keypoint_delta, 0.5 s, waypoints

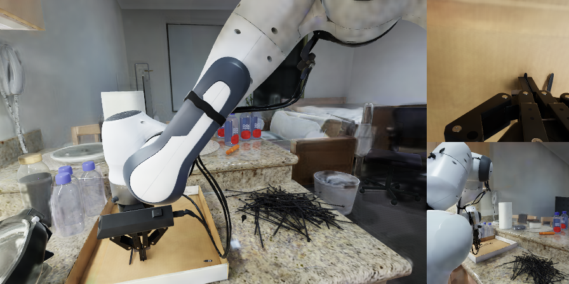R -181 390 457, -4 99 12, -96 0 -29, 4. Camera 408, -1 24 97, 100 2 0

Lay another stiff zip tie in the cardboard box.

R500497499496500499504500502
